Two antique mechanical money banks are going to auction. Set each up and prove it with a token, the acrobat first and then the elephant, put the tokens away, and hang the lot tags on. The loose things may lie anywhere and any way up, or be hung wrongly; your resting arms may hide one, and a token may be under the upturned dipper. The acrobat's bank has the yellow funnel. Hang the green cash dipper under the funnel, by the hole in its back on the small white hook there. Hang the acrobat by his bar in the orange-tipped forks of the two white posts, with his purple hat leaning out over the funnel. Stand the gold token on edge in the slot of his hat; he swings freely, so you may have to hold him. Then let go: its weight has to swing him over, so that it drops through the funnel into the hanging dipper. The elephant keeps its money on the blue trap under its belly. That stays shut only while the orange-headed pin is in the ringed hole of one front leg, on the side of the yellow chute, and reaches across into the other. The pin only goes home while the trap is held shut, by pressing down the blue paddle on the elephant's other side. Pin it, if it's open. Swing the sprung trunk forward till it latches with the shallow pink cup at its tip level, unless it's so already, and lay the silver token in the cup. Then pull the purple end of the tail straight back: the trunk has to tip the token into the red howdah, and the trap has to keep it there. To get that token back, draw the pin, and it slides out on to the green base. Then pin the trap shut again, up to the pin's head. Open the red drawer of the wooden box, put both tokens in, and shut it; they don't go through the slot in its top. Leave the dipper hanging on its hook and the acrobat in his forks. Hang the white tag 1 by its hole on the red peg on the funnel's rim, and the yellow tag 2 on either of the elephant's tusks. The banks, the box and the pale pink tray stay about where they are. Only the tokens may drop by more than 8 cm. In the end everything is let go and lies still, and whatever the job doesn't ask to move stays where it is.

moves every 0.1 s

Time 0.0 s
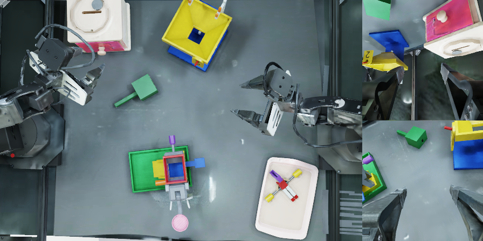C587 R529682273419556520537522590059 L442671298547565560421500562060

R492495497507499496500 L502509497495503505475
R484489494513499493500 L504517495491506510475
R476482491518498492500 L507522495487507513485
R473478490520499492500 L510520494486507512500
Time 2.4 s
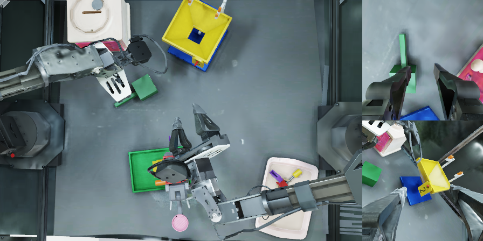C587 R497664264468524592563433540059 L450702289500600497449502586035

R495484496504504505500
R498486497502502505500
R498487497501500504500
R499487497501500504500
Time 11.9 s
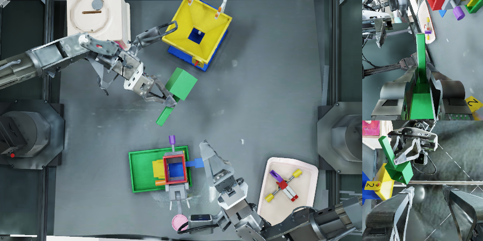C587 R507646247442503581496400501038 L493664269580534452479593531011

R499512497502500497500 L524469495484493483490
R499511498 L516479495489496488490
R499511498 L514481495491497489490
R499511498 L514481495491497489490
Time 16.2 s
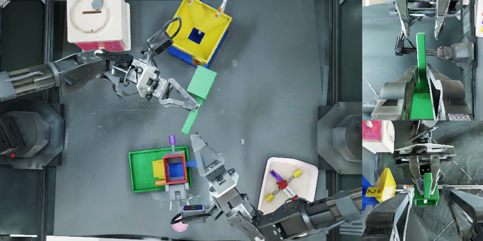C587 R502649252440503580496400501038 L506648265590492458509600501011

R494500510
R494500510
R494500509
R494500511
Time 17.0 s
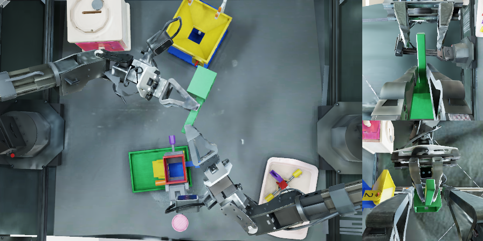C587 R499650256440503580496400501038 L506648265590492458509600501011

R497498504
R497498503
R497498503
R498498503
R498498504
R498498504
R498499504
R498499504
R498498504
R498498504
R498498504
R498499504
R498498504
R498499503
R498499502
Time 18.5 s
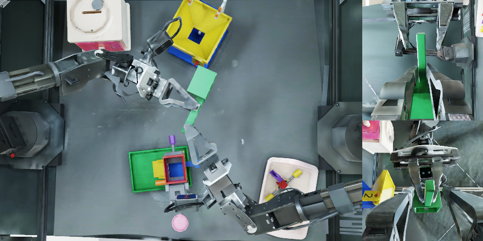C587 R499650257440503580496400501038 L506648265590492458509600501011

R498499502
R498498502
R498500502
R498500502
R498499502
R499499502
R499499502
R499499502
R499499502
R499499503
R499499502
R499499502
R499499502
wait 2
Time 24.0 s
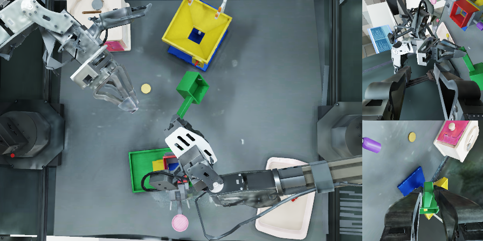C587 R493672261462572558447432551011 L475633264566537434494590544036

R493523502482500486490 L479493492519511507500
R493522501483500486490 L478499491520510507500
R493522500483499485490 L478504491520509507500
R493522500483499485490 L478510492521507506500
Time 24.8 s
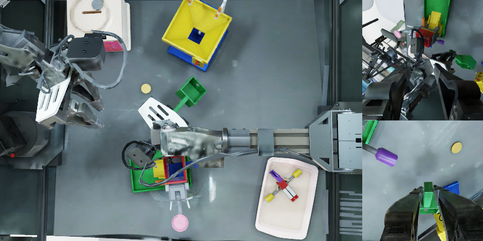C587 R489688264495597524431479569011 L458638259548575454494555583036

R492521502484498484490 L479535497522504502500
R493521509491495484490 L479539498522504501500
R494523516499492485490 L480541498522504501500
R496513510501493491490 L487531499515503501500
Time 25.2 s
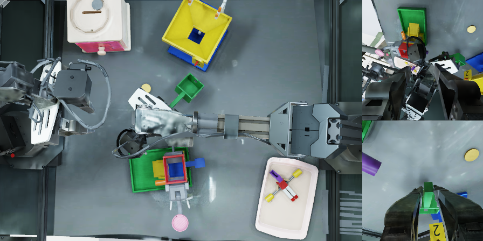C587 R487697269514598517425499567011 L451649258547584473499531595036

R496511511505492493490 L488532497514502501500
R495510516509490493490 L486536497516501501500
R497508513508491494490 L489531496513502501500
R498507513508492495490 L490529496513502501500
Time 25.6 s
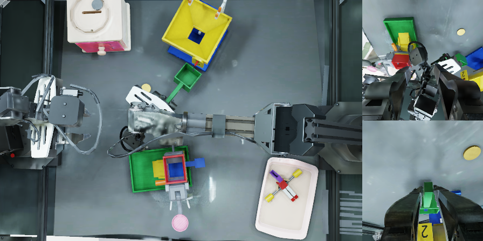C587 R487702275521594528420500560011 L446657257548587487501514599036

R497506512508492495490 L490529499512501501500
R497506511507491495490 L491528497512502501500
R497503506505492496490 L493524498509501502500
R499501505504494497490 L496517500506501502500
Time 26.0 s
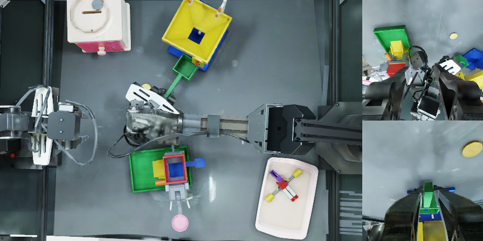C587 R487705281524590537417500555011 L442664255548588497502503600036

R500499504502495498490 L499511501503500502500
R500499504502495498490 L501508501
R501500504501496498490 L502508500
R503501504501496498490 L501508500
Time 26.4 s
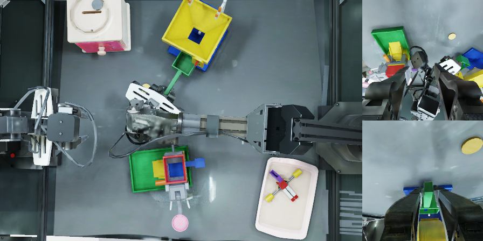C587 R486705283524588541415499553011 L442664256548588498502501600036

R503502505501497498490 L501508500
R502499505501497499490 L501508500
R502497504500497499490 L501508500
R502496503 L501508500
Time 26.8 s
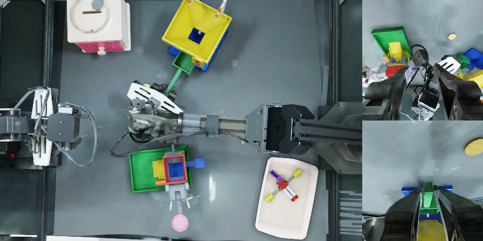C587 R487707284525587543414500551011 L442664256548588498502501600036

R501494501 L501508500
R500493499 L501508500
R500492499 L502507500
R500491499 L502506501
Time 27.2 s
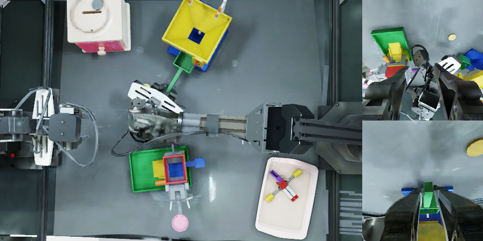C587 R488708285526587543414500551011 L442665256548588499501501600036

R500491499 L501504500
R500492499 L501504501
R499491499 L501503500
R499491499 L501503500
R499491499 L501503501
R499491499 L501503500
R499491499 L501503501
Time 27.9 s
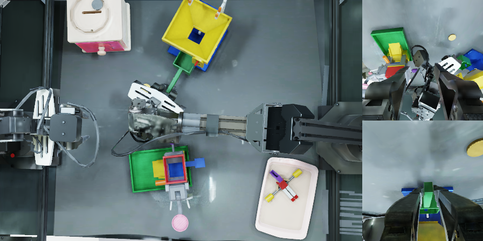C587 R488708285526587543414501550011 L442665256548588499501501600036

R499491499 L500504500
R499492499 L501503501
R499492499 L501503500
R499492500 L501503500
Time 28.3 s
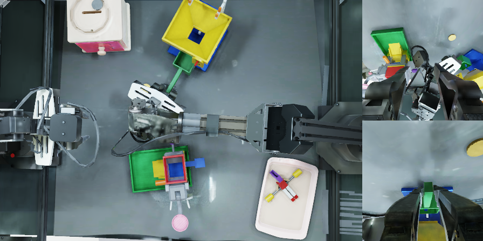C587 R488708285526587543413501550011 L442665256547588499501501600036

R499492500 L501503500
R499489500 L501503501
R499485499 L501503500
R499485499 L500503500
R498487499 L500502500
R497493500 L500502500
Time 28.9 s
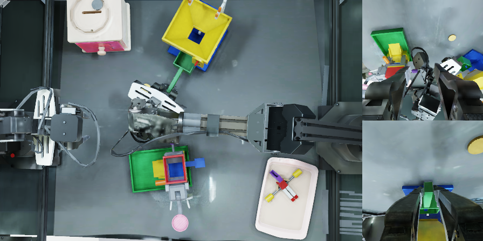C587 R488706285526586543413502550011 L442665256547588499501501600036

R497496500 L500502500
R497497500 L501502500
R498497500
R499496500
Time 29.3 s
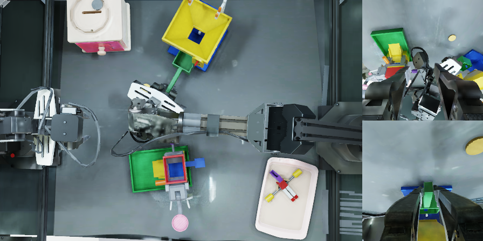C587 R487707285525587543413501549011 L443666256547588499501501600036

R500496500
R500495500
R500495500
R500496500
R500496500
R499494500
R500494500
R499494500
R499495500
R500495500
R499495500
R499495500
R502495505
R504494510
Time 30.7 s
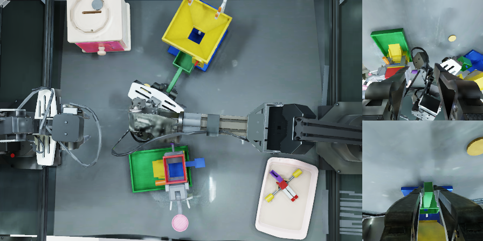C587 R488707285526587543413501549011 L443666256547588499501501600036

R506494514
R507493516
R507493516
R507493515
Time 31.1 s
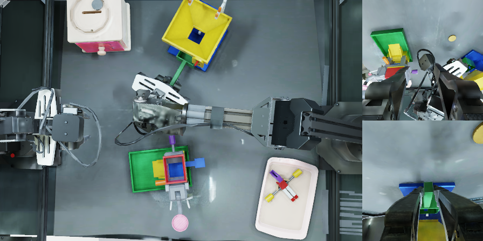C587 R491707291526587543413501550011 L443666256547588499501501600036

R506493513
R506493512
R505494509
R503494506
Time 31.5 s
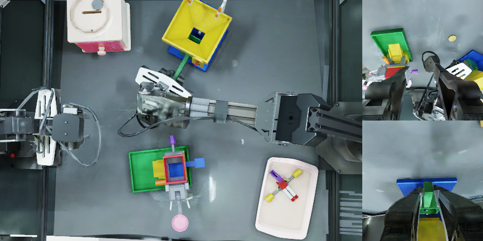C587 R493707295525587543413501550011 L443666256547588499501501600036

R502494505
R503494506
R503494507
R503493508501499501490
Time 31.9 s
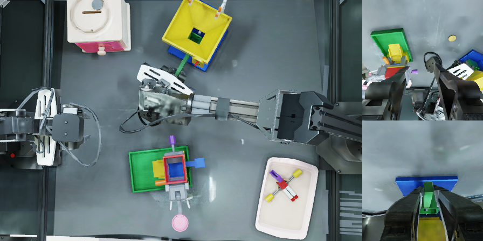C587 R493707297525587543413501550011 L443666256547588499501501600036

R503494505
R501494502
R500494500
R500494500
R500494499
R500495499
R500495499
R499494500
R499494499
R499494499
R499494499
R499494499
R499494499
R499494500
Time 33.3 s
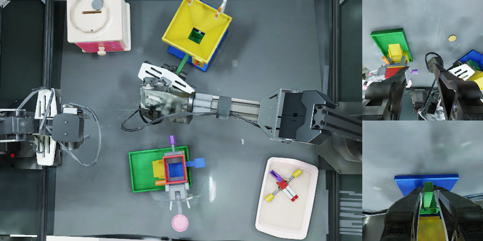C587 R494707298525587543413501549011 L443666256547588499501501600036

R499494499
R499495500
R499496499
R499496499
R499496499
R499496500
R500495501
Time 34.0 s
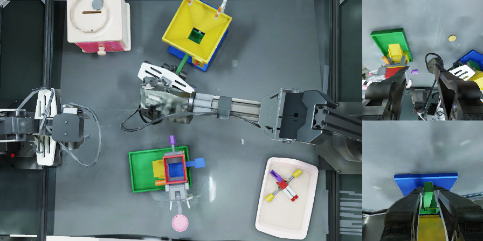C587 R494706298525587543413500549011 L443666256547588499501501600036

R500497501
R500498501
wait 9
R499500500
hold
hold
hold
hold
R498500500
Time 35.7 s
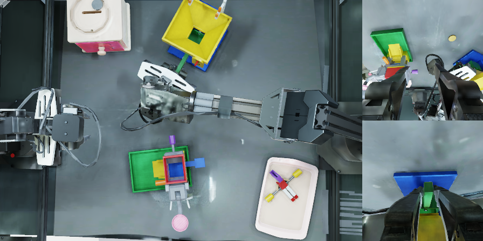C587 R494705298524587543413500549011 L443666256547588499501501600036

hold
R500502500
R500502500
R500502500
R500502500
R500503500
R500503500
R500502500
R500502500
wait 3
R501502503
R503502505
R504502506
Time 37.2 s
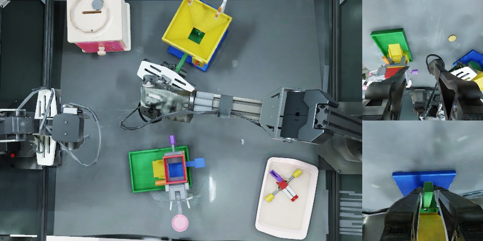C587 R494705299524587543413499549011 L443666256547588499501501600036

R505502507
R506500507500499500490
R505500506
R503496504
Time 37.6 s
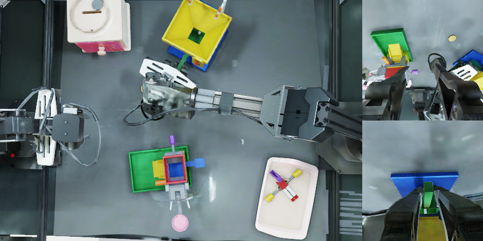C587 R495707300524587543413500548011 L443666256547588499501501600036

R503493503
R502492503
R502492503
R502493503
R502493503
R502493503
R502493503
R502493503
R502493503
R503493503
R502493503
R502493503
R502493503
R502496503501500500520
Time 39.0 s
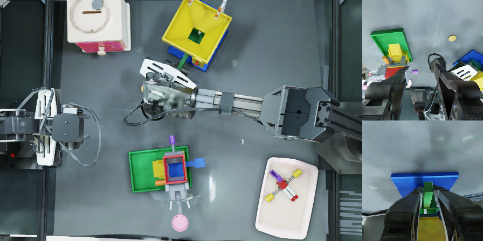C587 R495707301524587543412500548013 L443666256547588499501501600036

R502499503501500500520
R502498503501500500516
R502498501
R503498501
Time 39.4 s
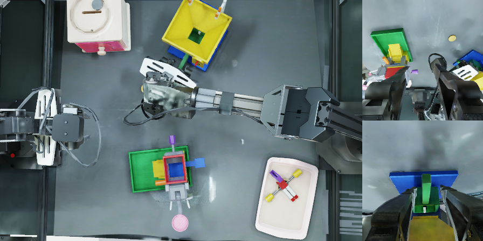C587 R495707301524587544412499548030 L443666256547588499501501600036

R503498501
R502498501
R502497500
R502497500
R501497500
R501497500
R502497500
R502497500
R501497500
R502498500
R502497500
R501497500
R498483493
R494469486
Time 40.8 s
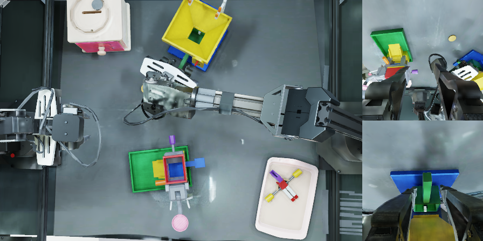C587 R495705301525586544413500549030 L443666256547588499501501600036

R500466474496496500505
R506470464491491500505
R506479471493492501500
R514490472491491500500
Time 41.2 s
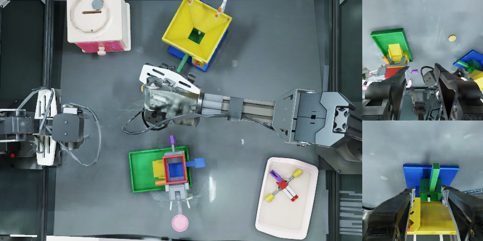C587 R497697293522589539410504543035 L443666256547588499501501600036

R523498470488489499500
R520499475490490499500
R521498472490489499500
R525501468488488498500
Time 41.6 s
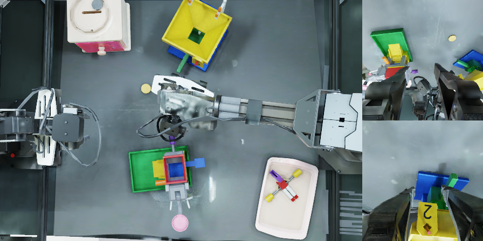C587 R504697286520593530405510531035 L443666256547588499501501600036

R521500472489490499500
R521501470489489499500
R526502468487488498500
R521502472489490499500
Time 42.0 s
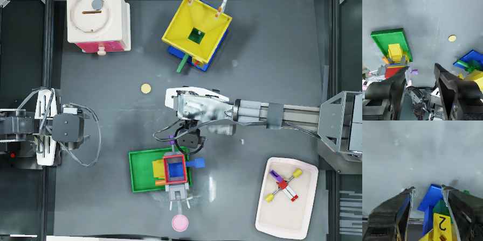C587 R511698279518596521403514519035 L443666256547588499501501600036

R523503471489490499500
R527504468487488498500
R523503472489490498500
R524503471489490498500
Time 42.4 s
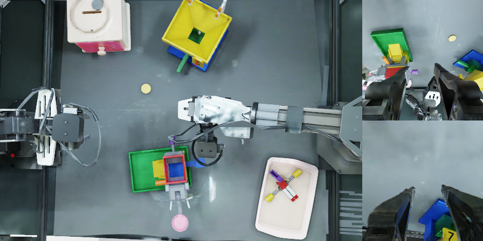C587 R519698270517598509401517504035 L443666256547588499501501600036

R527504468487488497500
R523504472489490498500
R524504470489489498500
R529505468487488497500
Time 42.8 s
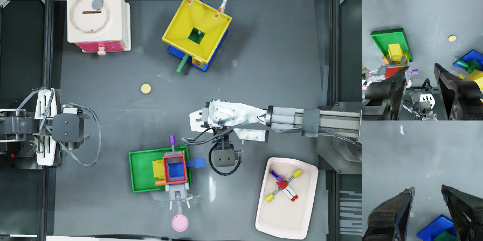C587 R526698262518598498402517489035 L443666256547588499501501600036

R524505472489490497500
R525505471489490497500
R529505468487488497500
R525505473489490497500
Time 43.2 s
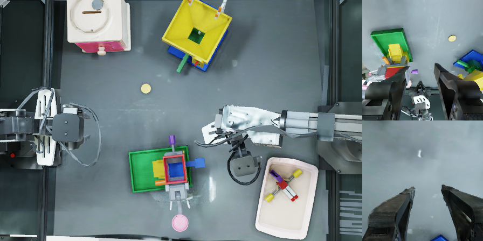C587 R533699254520597488405516474035 L443666256547588499501501600036

R526505471489490497500
R530506468487489496500
R526505473489491497500
R527505472488490496500
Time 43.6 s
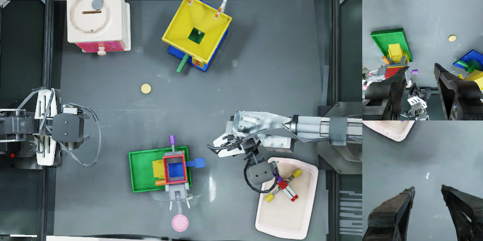C587 R540700246523595478409513461035 L443666256547588499501501600036

R531506469487488496500
R527505473489490496500
R527505473489491496500
R526505475489491496500
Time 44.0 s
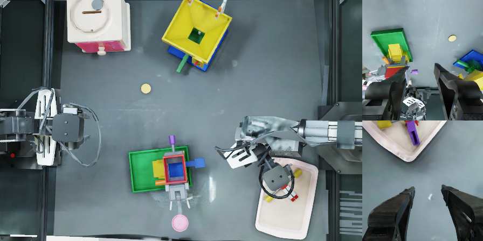C587 R547700238528591469415509449035 L443666256547588499501501600036

R527506474490491495500
R521505480493493496500
R519504483494494496500
R518504485494495496500
